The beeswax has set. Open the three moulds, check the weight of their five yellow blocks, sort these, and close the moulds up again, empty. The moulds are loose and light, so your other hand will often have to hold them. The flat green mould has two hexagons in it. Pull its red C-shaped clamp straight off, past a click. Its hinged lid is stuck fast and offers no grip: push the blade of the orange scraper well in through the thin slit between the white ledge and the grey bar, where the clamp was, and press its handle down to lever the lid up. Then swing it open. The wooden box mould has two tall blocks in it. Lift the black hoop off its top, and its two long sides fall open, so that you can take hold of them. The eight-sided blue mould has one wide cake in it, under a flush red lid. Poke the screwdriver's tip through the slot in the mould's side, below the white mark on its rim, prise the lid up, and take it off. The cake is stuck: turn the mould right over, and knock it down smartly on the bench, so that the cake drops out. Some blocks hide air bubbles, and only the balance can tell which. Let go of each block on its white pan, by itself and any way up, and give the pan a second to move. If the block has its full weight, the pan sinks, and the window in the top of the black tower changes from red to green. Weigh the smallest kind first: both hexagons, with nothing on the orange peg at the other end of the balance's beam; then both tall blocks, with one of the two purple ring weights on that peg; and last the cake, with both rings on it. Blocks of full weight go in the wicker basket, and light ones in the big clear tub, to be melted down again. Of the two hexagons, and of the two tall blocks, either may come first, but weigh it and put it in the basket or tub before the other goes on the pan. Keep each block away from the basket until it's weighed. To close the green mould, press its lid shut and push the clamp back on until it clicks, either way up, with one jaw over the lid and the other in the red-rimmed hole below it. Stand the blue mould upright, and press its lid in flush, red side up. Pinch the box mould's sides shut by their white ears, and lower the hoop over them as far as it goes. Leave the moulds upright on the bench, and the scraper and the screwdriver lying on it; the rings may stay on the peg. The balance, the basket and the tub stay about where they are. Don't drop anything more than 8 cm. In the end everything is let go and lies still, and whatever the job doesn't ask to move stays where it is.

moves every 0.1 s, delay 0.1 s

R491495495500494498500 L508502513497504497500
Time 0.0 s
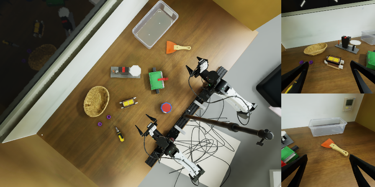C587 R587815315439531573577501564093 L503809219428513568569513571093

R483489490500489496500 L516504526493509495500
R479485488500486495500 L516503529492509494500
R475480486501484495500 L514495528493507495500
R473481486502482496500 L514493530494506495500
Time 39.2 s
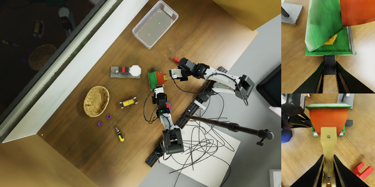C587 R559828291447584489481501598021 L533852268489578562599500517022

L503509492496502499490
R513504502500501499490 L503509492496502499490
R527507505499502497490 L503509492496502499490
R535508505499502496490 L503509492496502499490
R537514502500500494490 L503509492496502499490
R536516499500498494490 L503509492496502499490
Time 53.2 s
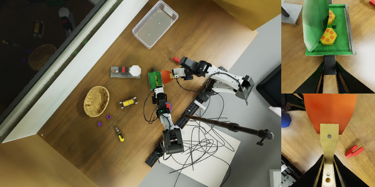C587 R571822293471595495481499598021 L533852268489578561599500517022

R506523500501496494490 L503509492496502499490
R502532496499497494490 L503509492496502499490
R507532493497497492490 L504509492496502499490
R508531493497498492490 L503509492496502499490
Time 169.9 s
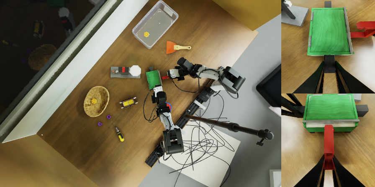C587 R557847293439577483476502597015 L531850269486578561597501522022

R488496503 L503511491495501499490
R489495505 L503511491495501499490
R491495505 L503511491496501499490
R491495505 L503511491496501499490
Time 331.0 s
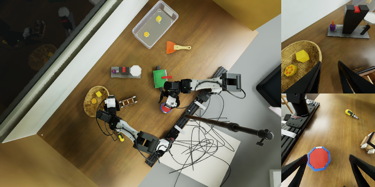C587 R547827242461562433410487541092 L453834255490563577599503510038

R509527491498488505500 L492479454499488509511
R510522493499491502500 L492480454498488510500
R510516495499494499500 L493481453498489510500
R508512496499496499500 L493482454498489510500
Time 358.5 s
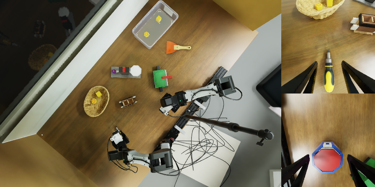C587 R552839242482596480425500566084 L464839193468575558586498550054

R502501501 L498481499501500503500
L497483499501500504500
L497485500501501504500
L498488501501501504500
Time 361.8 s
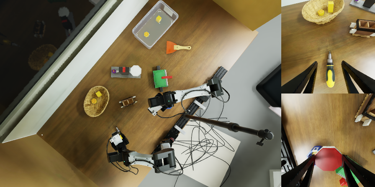C587 R534823243487598485429501570060 L463833192466574558586500551054

R457512506504501499490
R463517507503501499490
R475525507
R485529506501500501490
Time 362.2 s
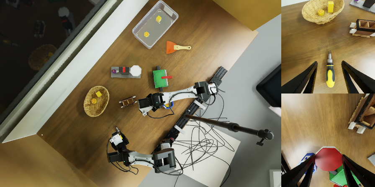C587 R521829243493599490430502572060 L463833192466574558586500551054

R491532505
R498532506
R500530504
R499525501501499499490
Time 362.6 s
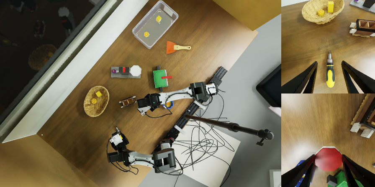C587 R519837244491599490430501572060 L463833192466574558586500551054

R498521500
R498519499
R498516499
R498513499501498500490
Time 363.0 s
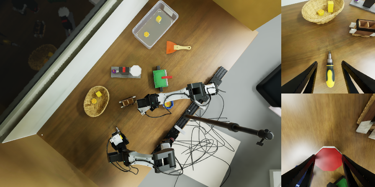C587 R519845244492599491430501572060 L463833192466574558586500551054

R499512498
R499512497
R499513496
R499512496
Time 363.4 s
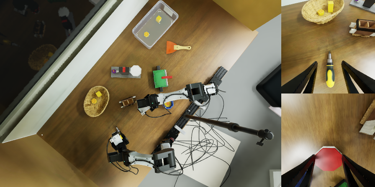C587 R519848243493599491430501571060 L463833192466574558586500551054

R499509497
R499506498
R498504499
R498504499
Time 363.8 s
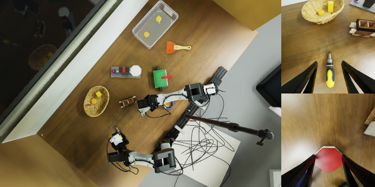C587 R519849243493599491430501571060 L463833192466574558586500551054

R499504499
R500503499
hold
hold
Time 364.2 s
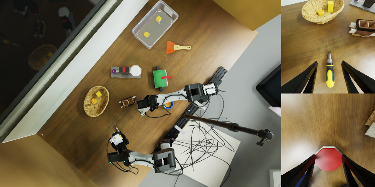C587 R519850243493599491429501571060 L463833192466574558586500551054

hold
R500500500500499500518
R500500500500500500518
R500500500499500500516
hold
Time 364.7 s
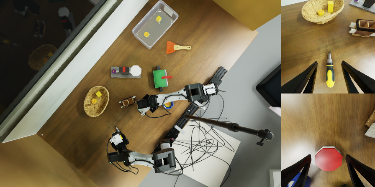C587 R519850242492599491429501570077 L463833192466574558586500551054

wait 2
R495479501499501505500
R489458502498501511500
R494436502496501512500
R498416501493500514500
R498429500494500512500
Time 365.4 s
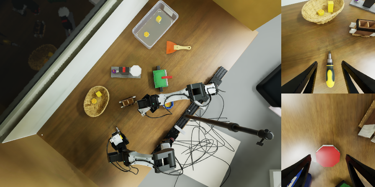C587 R519844242488599490429499570077 L463833192466574558586500551054

R505448499491499515500
R514466500488498516500
R524473501485497517500
R524472501483497518500
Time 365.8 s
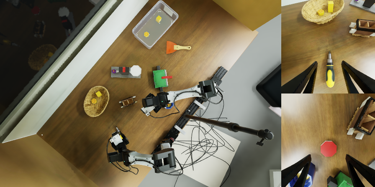C587 R522832242474595482428493569077 L463833192466574558586500551054

R524475500483496518500
R526480498483495518500
R527483497483495517516
R527484497483495517516
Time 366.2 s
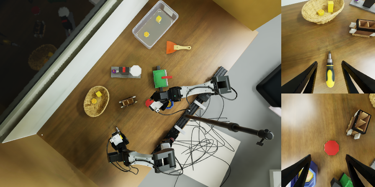C587 R530829243456584467428489569081 L463833192466574558586500551054

R526484497482495517507
R527485497482495517500
R528486497482495517500
R528487496482494517500
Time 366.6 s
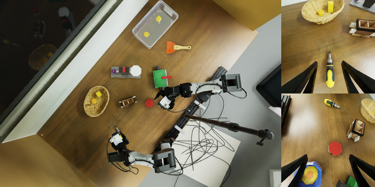C587 R538828244442566453428485568092 L463833192466574558586500551054

R528489496482494516500
R529492496482494515500
R524501496485495509500
R518508496489496503500
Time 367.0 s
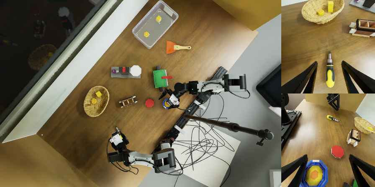C587 R546827244432544442429479567092 L463833192466574558586500551054

R511511497492497500500
R508512499494498499500
R506509500495499499500
R504506501495499499500
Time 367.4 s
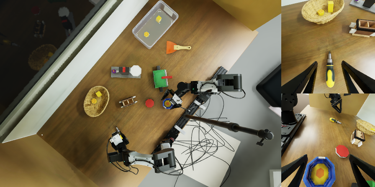C587 R549831244432539438428481566092 L463833192466574558586500551054

R503504501495500500500
R503504501496500500500
R504505501496500499500
R503504501496500499500
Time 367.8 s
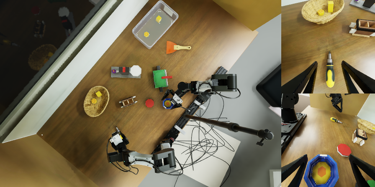C587 R551834244432537436428482566092 L463833192466574558586500551054

R501500501496500499500
R501498501497500499500
R500495501
R500495501
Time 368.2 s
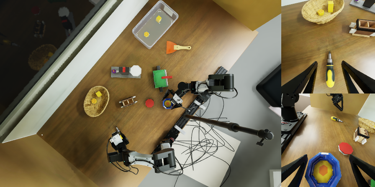C587 R551837244433537436427483567092 L463833192466574558586500551054

R499495501
R499495501
R499495501
R499495501
R499496500
R499496500
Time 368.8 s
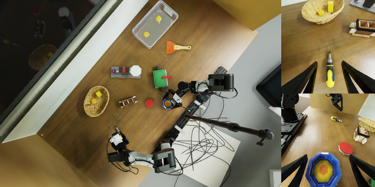C587 R552836244433536435427485567092 L463833192466574558586500551054

R499497500
R499498500
hold
hold
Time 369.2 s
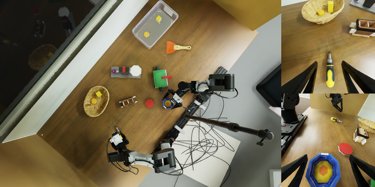C587 R552836244433536435427485567092 L463833192466574558586500551054

hold
R502509500500499496500
R505518501500499492500
R507525500500499490500
R507526500500499490500
R506523499500499491500
R504516499500499494500
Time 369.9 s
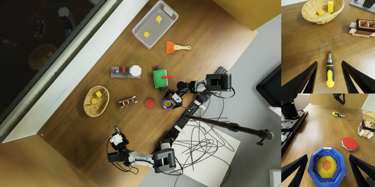C587 R553840244436540435426491567092 L463833192466574558586500551054

R504514499500499495500
R503514500500499495500
R504514500500499495500
R503513500500499495500
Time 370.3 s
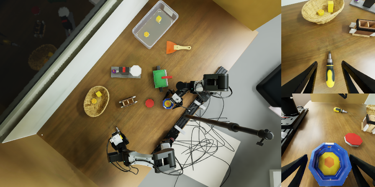C587 R555844244438544435426496567092 L463833192466574558586500551054

R503513499501499495500
R503514499501499495500
R502511499501499496500
R501508499
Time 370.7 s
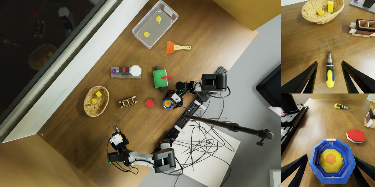C587 R556847244440546434426499567092 L463833192466574558586500551054

R500506499
R499505499
R499505499
R499505499
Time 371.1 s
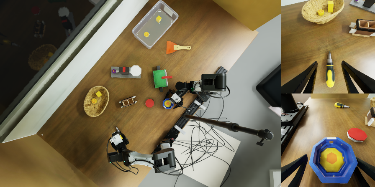C587 R556847244441547434426500567092 L463833192466574558586500551054

R499504499
R499503500
hold
hold
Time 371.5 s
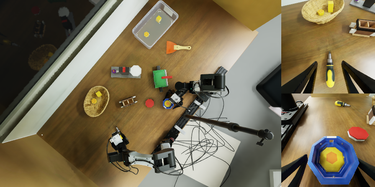C587 R556849244442548434425500567092 L463833192466574558586500551054

hold
R500500500500500500460
R500500500500500500460
R501500500499500500460
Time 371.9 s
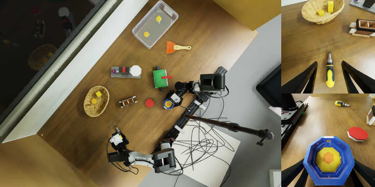C587 R556849244441548435425499566074 L463833192466574558586500551054

R501500500500500500460
R501501499500500500460
R500490498500499502490
R498479498500499503490
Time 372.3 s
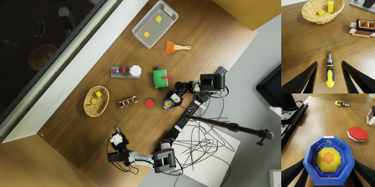C587 R556849244442548434425499566074 L463833192466574558586500551054

R498473498500499504490
R495469498500500506490
R493471493505499501490
R493473488510499494490
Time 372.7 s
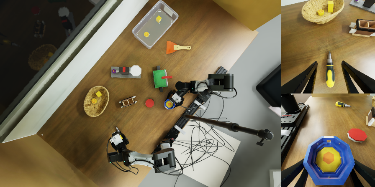C587 R557845244443549434425501566074 L463833192466574558586500551054

R487470490514501494490
R480467495517503496490
R480475499517504494490
R482483501517505492490
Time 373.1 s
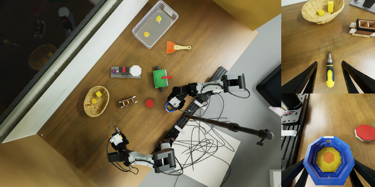C587 R559841240456567440424508565074 L463833192466574558586500551054

R483486501517505491490
R484488500518505489490
R484489499518506488490
R483489499518506489490
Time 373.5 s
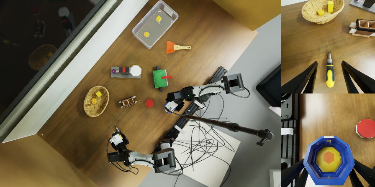C587 R557839239470585456426509567074 L463833192466574558586500551054

R483491499518506489490
R483492499518506489490
R484493498518506489490
R484494498518506490490
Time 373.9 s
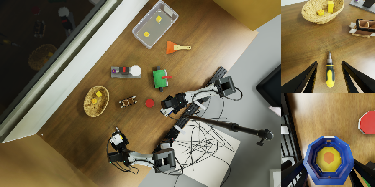C587 R555838238491597477430510571074 L463833192466574558586500551054

R484495498519506489490
R484497498519506489490
R483499497519505489490
R484500497519505490490
